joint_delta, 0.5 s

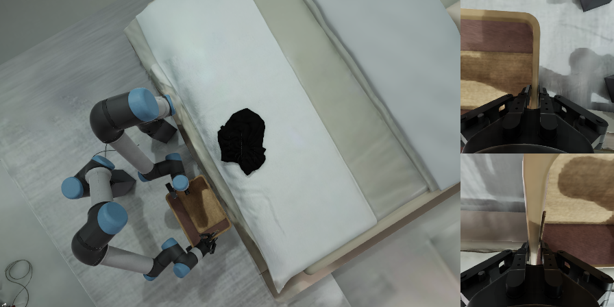R joints -187 -42 86 -145 -54 107, 757 -58 295, 21 57 -79, -94 35 0, 17. L joints -214 -72 131 -152 -102 76, 416 70 296, -7 -20 -98, -94 35 0, 14. Camera 598 327 1587, -6 6 -100, 79 61 -1

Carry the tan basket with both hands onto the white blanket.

R492381472651502492484 L488327423746501488486
